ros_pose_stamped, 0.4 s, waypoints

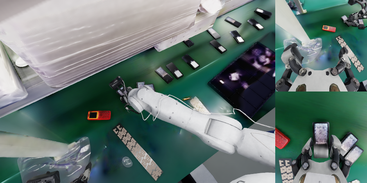R 584 7 36, 56 9 -83, 23 -97 6, 56. L 363 335 217, 80 -24 -55, -29 -96 0, 120. Camera 280 119 768, 36 -23 -91, -52 -86 1
right_pose: {position: {x: 0.5836, y: 0.0069, z: 0.0362}, orientation: {x: -0.948, y: -0.121, z: -0.295, w: 0.009}}
right_gripper: {position: 0.0564}
left_pose: {position: {x: 0.3628, y: 0.3347, z: 0.2170}, orientation: {x: 0.872, y: -0.128, z: 0.468, w: 0.067}}
left_gripper: {position: 0.1202}

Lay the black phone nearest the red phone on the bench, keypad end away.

right_pose: {position: {x: 0.4353, y: -0.0274, z: 0.0429}, orientation: {x: -0.954, y: 0.000, z: -0.297, w: -0.032}}
right_gripper: {position: 0.0161}
